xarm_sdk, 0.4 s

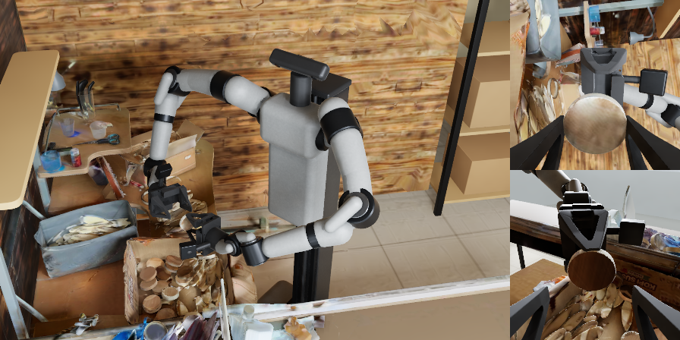R 366 -169 210, 25 97 0, 97 -25 9, 67. L 380 -111 206, -7 -100 -5, -10 -4 99, 49. Base. Camera 1260 843 1267, -64 -52 -56, -63 77 0
right.set_servo_cartesian([365.9, -169.2, 210.4, 92.0, -84.8, 163.7])
right.set_gripper_position(633)
left.set_servo_cartesian([380.2, -111.5, 206.0, 92.7, -5.4, -4.1])
left.set_gripper_position(461)
base.move(0.0, 0.0, 0.0)

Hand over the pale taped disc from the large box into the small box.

right.set_servo_cartesian([368.8, -159.9, 211.4, 89.2, -84.8, 166.5])
right.set_gripper_position(650)
left.set_servo_cartesian([377.3, -112.7, 203.6, 89.7, -4.2, -1.8])
left.set_gripper_position(393)
